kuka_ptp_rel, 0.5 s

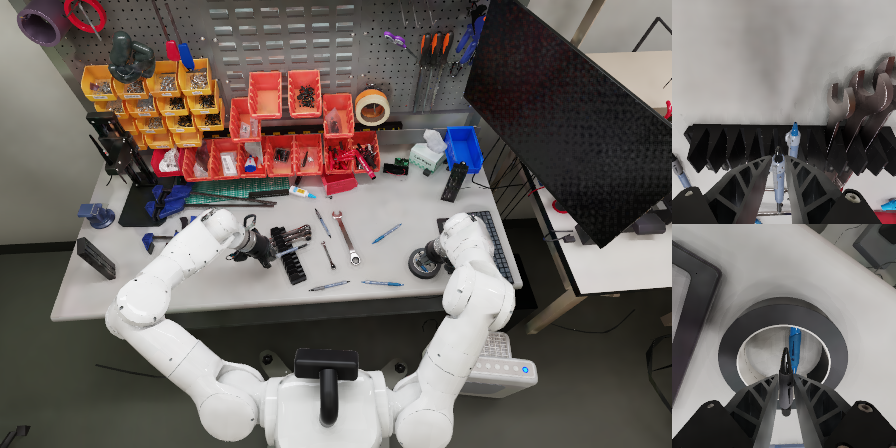R joints 51 -73 -99 -84 -61 -20 -40, 513 -291 48, 21 16 -97, -61 80 0, 11. L joints -46 -41 64 -90 102 -22 45, 490 211 59, 21 -41 -89, 89 46 0, 11. Camera -103 -26 1216, 53 3 -85, 6 -100 0

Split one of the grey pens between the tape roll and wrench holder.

R: PTP_REL {A1 -0.06, A2 0.05, A3 0.02, A4 0.01, A5 -0.01, A6 0.01, A7 0.04}
R: GRIP(0.0)
L: PTP_REL {A1 -0.01, A2 -0.03, A3 0.04, A4 -0.04, A5 -0.06, A6 -0.02, A7 -0.07}
L: GRIP(0.0)
